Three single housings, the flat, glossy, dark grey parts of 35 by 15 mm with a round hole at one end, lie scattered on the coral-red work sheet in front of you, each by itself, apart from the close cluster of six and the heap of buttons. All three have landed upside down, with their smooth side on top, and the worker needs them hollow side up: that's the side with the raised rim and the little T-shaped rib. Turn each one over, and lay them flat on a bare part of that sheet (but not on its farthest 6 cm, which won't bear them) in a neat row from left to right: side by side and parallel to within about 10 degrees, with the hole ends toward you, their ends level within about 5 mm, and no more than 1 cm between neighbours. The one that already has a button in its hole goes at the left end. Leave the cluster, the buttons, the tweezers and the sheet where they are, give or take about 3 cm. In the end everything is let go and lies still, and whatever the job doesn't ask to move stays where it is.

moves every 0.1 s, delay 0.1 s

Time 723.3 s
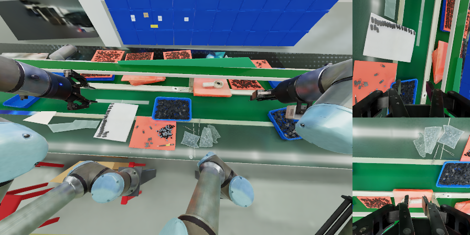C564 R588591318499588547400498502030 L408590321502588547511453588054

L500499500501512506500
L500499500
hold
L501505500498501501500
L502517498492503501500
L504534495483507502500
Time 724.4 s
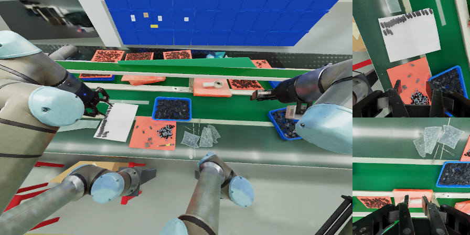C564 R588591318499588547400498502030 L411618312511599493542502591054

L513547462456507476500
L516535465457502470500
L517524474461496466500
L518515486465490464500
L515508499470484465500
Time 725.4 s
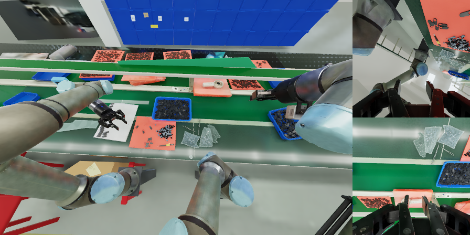C564 R588591318499588547400498502030 L421637305585508448544541580054

L497506514494490493500
L498502507498496497500
L500501502
hold
hold
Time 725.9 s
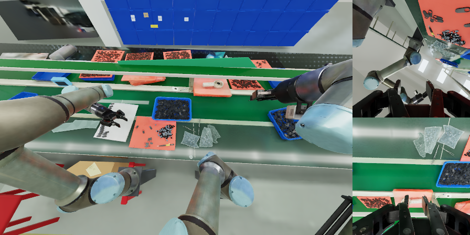C564 R588591318499588547400498502030 L420639308590500456540542581054

hold
R499501502
R496503506499498501500
R491507513497496502500
R485511521496494503500
R477515528495493503500
R469519534494492503500
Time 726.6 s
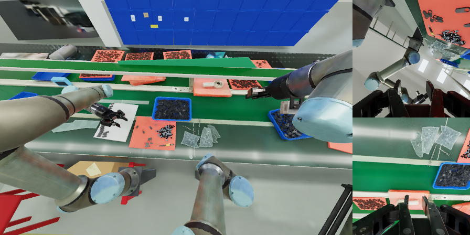C564 R582595325493590543400495496030 L420639308590500456540542581054

R459525538492491502500
R449531541492489502500
R437538542491488501500
R425544540490487501500
R413550535490487499500
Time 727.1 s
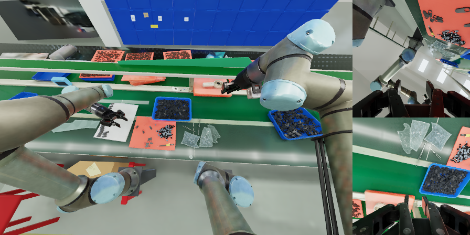C564 R558610343484595528403490480030 L420639308590500456540542581054

R403556528490487498500
R394561518491486497500
R388565507491486496500
R385568494492486494500
R385570482493487493500
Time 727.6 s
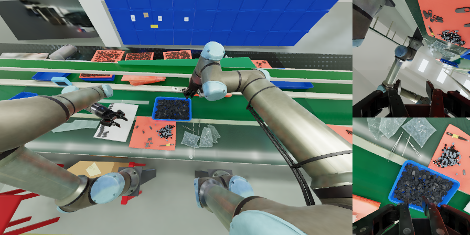C564 R509638351485598510409490460030 L420639308590500456540542581054

R390570470494488493500
R398569460495488493500
R408565454497489493500
R421560451498490494500
R434552453499492495500
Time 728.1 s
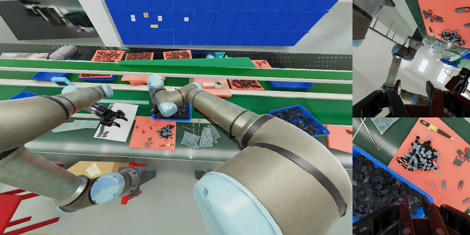C564 R463669333495600501417497445030 L420639308590500456540542581054

R449543458499493496500
R463532468499495497500
R479520480500497498500
R491509492
R498503498
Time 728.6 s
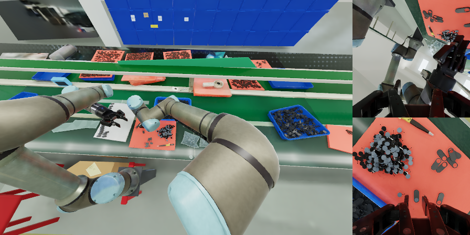C564 R448682320500600500421500439030 L420639308590500456540542581054

hold
hold
hold
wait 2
R499508500
R498523501500499500500
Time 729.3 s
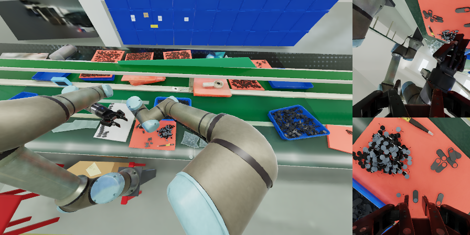C564 R448683320500600500421500439030 L420639308590500456540542581054

R497530501
R498520500
R499506500
hold
hold
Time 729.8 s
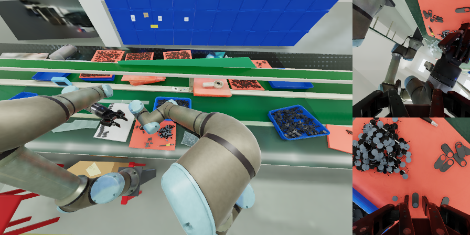C564 R447690320500600500422500438030 L420639308590500456540542581054

hold
R500500500500499500492
R500501500500499500492
R500501500500499500493
R500502500
R500502500
R500503500
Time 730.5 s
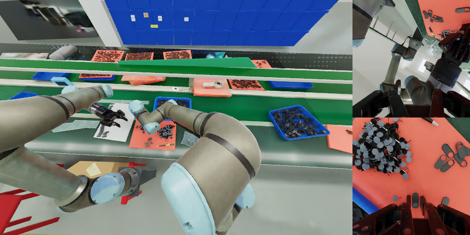C564 R447691320500600500422500437022 L420639308590500456540542581054

R500503500
R500503500
R500502500
R500502499
R501502499
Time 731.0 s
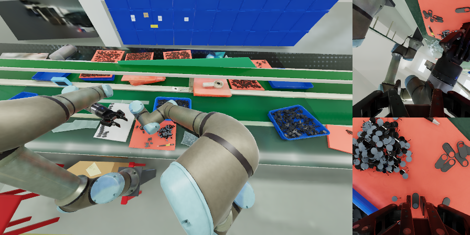C564 R447692320500600500422500437022 L420639308590500456540542581054

hold
hold
hold
hold
R500500500500500500490
R500500500500500500490
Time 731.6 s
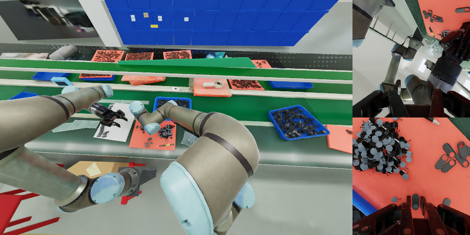C564 R447692320500600500422500437022 L420639308590500456540542581054

R500500500500500500490
R500499500
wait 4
R499490500
R498481499
R495472498503496504500
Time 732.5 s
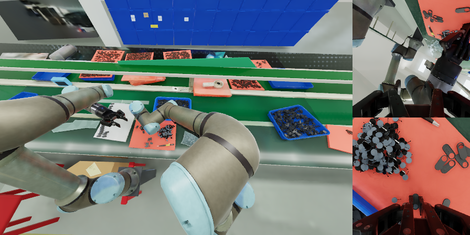C564 R447689319500600500422500437013 L420639308590500456540542581054

R493470497505491508500
R492474496507487512500
R492478496508485513500
R493482497509485513500
R493481497510485513500
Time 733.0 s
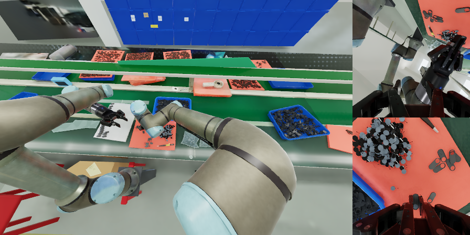C564 R444679318483598509436496423013 L420639308590500456540542581054

R492482497510486512500
R492482497511485512500
R491482497512486511500
R491482496512486512500
R491482495513487511500
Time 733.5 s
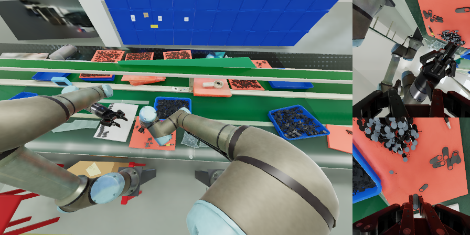C564 R440671316462591519456501410013 L420639308590500456540542581054

R491482496513486511500
R491481496514487510500
R490481496514487510500
R490482495516488510500
R490483496516488510500
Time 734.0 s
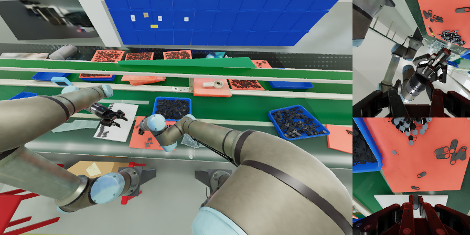C564 R435663313443577528475516405013 L420639308590500456540542581054

R490484495516489510500
R490484496516489509500
R490485495517490509500
R491485496518491508500
R491486496518492508500
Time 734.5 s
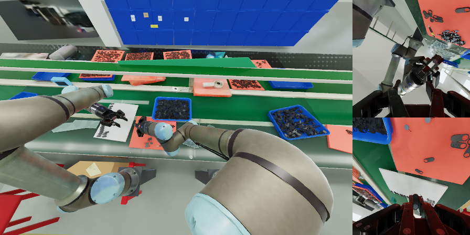C564 R431656312428559536486539409013 L420639308590500456540542581054

R490485495518491508500
R489486495518492508500
R490486495519493508500
R491487497519494508500
R491487497519494508500
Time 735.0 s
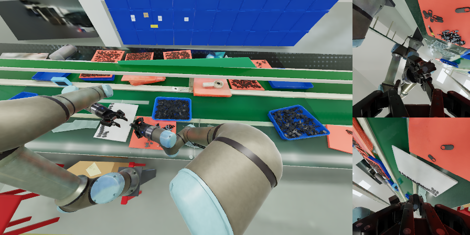C564 R427649310417538541490563423013 L420639308590500456540542581054

R490487497519495507500
R491487498520496507500
R491487498521496507500
R491488499521497507500
R491488498518498507500
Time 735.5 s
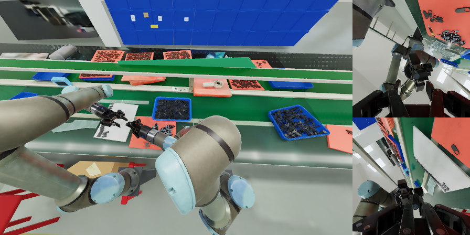C564 R423644309411514544487583446013 L420639308590500456540542581054

R492488499516499506500
R492488501512499505500
R492489502509500503500
R494493501504500502500
R498497500
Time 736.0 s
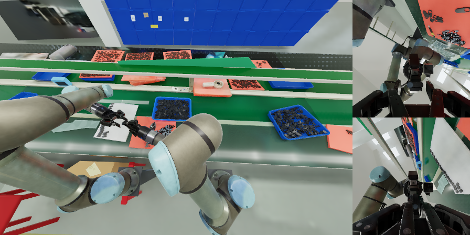C564 R419639309410500544481590462013 L420639308590500456540542581054

hold
hold
hold
hold
L500500500500500500460
L501500500500500500460
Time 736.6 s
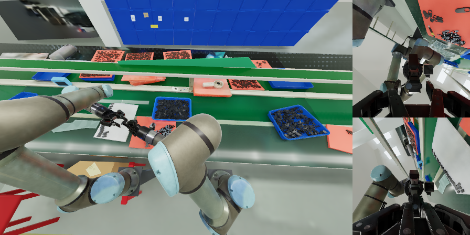C564 R419639309410500544481590462013 L420639308590500456540542581052

L501501500500500500460
L501501500500500500464
L501501500500500500467
L501500500500500500467
L501500500500500500467
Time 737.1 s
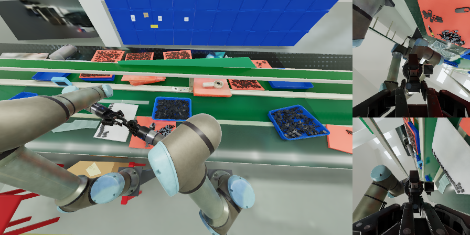C564 R419639309410500544481590462013 L420639308590500456540542581033

hold
R500500500500500500517
R500500500500500500517
R499500500500500500516
hold
R504500498 L499506499
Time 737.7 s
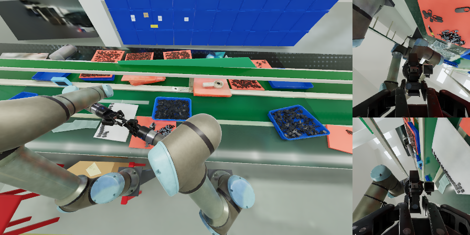C564 R419639309410500544481590462030 L421639308590500456540542581033

R509500495 L499511499
R513500493499500499500 L499516498501500503490
R513498493497500499500 L499516497502500505490
R513499493492500498500 L499516495505500511490
R513499493488500497500 L500516495507500514490
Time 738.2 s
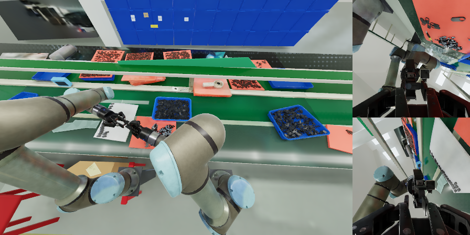C564 R424639306410503544482589458030 L421645307589507456538542582033

R513500493484501496500 L500515495509500518490
R513500493481502495500 L501516496509500518490
R512500493479503495500 L500515495509500519490
R513499493479504495500 L501516495509500519490
R513500493479505495500 L500515495509500519490
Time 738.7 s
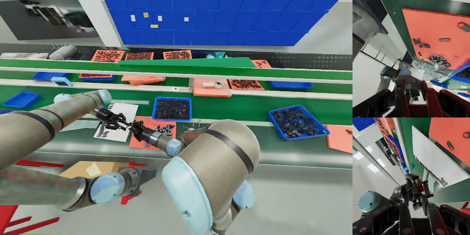C564 R429640303413523543487573433030 L421653305583538459526539588033

R513500493479505494500 L501515496509500519490
R513500493479506494500 L500515496509500518490
R513500492480506494500 L501516495509500519490
R513501492480507495500 L500516495509500519490
R512501491480508494500 L500515496509500519490
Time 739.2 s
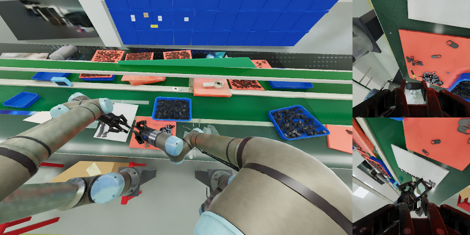C564 R435641300420545539485549414030 L421660303567567467515532594033

R513501492481509494500 L500515496509500519490
R512500491481509493500 L500515496509500519490
R512499492482510494500 L500515496509500519490
R512499491482510494500 L500515496509500518490
R512500492483511493500 L500515496509500519490
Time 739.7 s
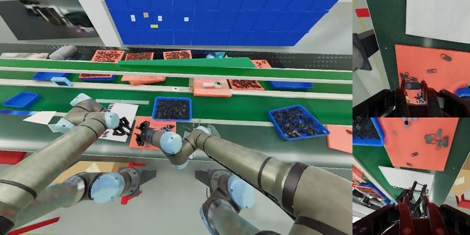C564 R441642296431564534475522406030 L421667301543587478507521598033

R512500492483512493500 L500515496510500519490
R512499492483513492500 L500515497510500519490
R513500491484513493500 L500515497509500518490
R512499491485513492500 L500515497509500518490
R512500491485514492500 L500514497509500517490
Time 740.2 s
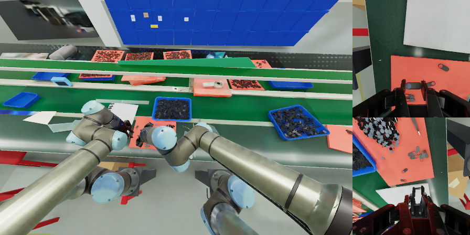C564 R447643292446580526457501410030 L421674299515599492503508600033

R512499492486513492500 L500514497507500514490
R512500492488512493500 L500514498505500510490
R507499495493507495500 L500510498502500505490
R506499495496505497500 L500508498
R507499495497504498500 L500508498500500501490
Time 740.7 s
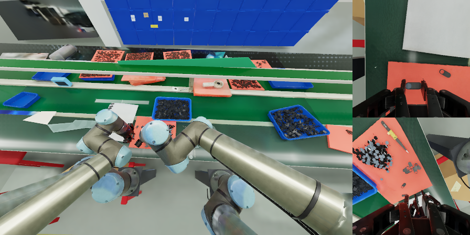C564 R451643289458589520443492418030 L421680298501600499503501600033

R508499494497504498500 L501510498
R507500495498502499500 L501509499
R506499496 L501508499
R506500495 L500508499
R506499496 L500507499
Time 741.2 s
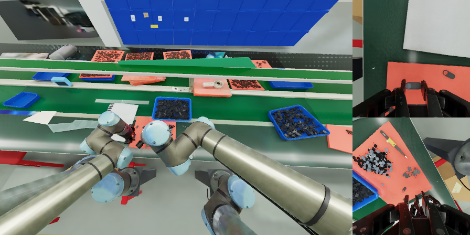C564 R455644287460590519440490421030 L421684297500600499503501600033

R505500496 L500507499
R505499497 L500506499
R505500497 L500506499
R504499498 L500505500
R504500497 L500505500
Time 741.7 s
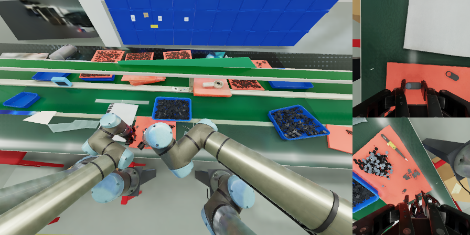C564 R457644286460590519440490421030 L421687297500600499503501600033

R504500497 L500504500
R503500498 L500503500
R503500499 L500503500
R502500498 L500503500
R503500498 L500503500
